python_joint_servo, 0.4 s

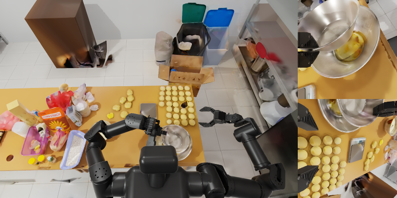R joints 24 -70 -25 -108 -25 2 64, 451 -327 210, 37 64 -67, 92 -16 36, 80. L joints -64 29 -66 -116 -34 -31 -82, 351 -69 180, 23 -44 -87, 38 86 -33, 5. Camera -104 22 1290, 55 1 -83, -2 -100 -2
right.servo_j([0.417, -1.223, -0.436, -1.891, -0.432, 0.035, 1.121])
right.gripper.move(0.080)
left.servo_j([-1.120, 0.498, -1.161, -2.021, -0.594, -0.538, -1.423])
left.gripper.move(0.005)

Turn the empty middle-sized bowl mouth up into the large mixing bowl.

right.gripper.move(0.079)
left.servo_j([-0.996, 0.536, -1.214, -1.946, -0.788, -0.598, -1.230])
left.gripper.move(0.000)
